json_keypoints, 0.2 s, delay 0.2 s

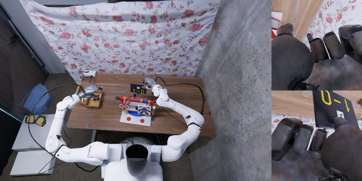R 611 -38 338, 10 49 -87, -97 26 4, 5, tips -34 -154 230, -35 -167 230, -13 -139 139, 5 -144 129, 24 -149 124. L 544 345 319, 40 -16 -90, 84 -34 43, 41, tips -59 143 226, -58 192 226, -25 148 130, -6 152 122, 13 163 111. Camera -184 -19 1426, 56 3 -82, 3 -100 -1
{"right": {"points": [599.1, -96.5, 442.3, 622.5, -41.4, 337.5, 598.8, -35.1, 338.4], "thumb": [-33.8, -154.0, 230.1], "index": [-35.2, -167.0, 230.3], "middle": [-12.9, -138.7, 139.4], "ring": [4.9, -143.6, 129.3], "little": [24.0, -148.7, 123.8]}, "left": {"points": [496.4, 364.1, 427.9, 569.4, 334.7, 332.3, 518.5, 355.2, 306.5], "thumb": [-58.9, 142.6, 226.1], "index": [-57.8, 192.0, 226.2], "middle": [-24.8, 147.8, 130.2], "ring": [-5.6, 151.8, 121.9], "little": [12.6, 162.6, 111.0]}}

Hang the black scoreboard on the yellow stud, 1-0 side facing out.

{"right": {"points": [602.8, -96.7, 442.3, 623.5, -40.9, 337.6, 604.2, -35.8, 338.4], "thumb": [-33.9, -153.8, 230.2], "index": [-35.1, -166.7, 230.1]}, "left": {"points": [496.3, 364.0, 427.6, 570.4, 334.1, 332.7, 517.3, 355.5, 305.6], "thumb": [-58.6, 143.2, 226.0], "index": [-57.7, 191.7, 226.2], "middle": [-24.9, 147.9, 130.0]}}
